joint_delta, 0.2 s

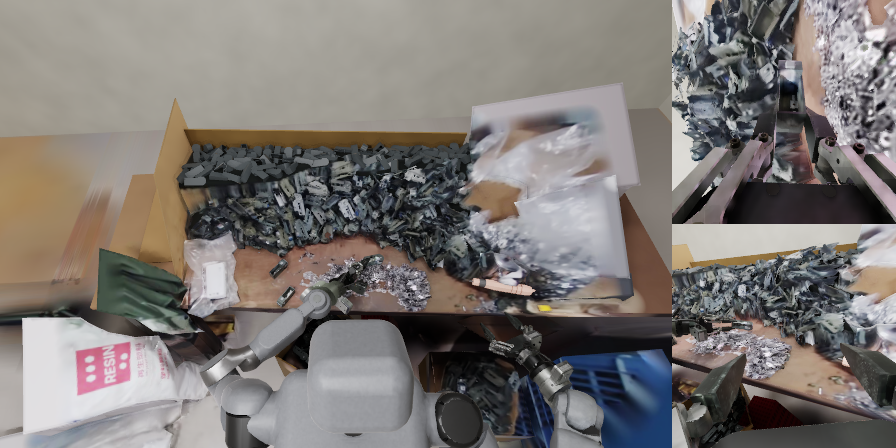R joints -138 58 96 117 62 0 -48, 293 -445 243, 88 38 -27, 39 -92 -2, 88. L joints 34 -65 25 -94 58 5 18, 580 -89 69, 71 -63 -31, -21 23 -95, 25. Camera -104 38 1316, 57 0 -82, 0 -100 1

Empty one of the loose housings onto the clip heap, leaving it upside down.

L465517554505615486496475
